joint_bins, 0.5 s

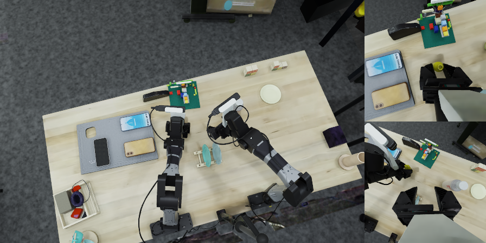R joints 24 87 76 -39 0 0, 392 -77 203, 59 26 -76, 40 -92 0, 68. L joints -19 109 69 -11 1 1, 472 85 59, 59 -21 -78, -33 -94 1, 36. Camera 58 174 1469, 28 -7 -96, -26 -97 0

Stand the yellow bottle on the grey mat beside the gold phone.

128 128 128 128 128 128 186 156 90 132 87 119 118 45
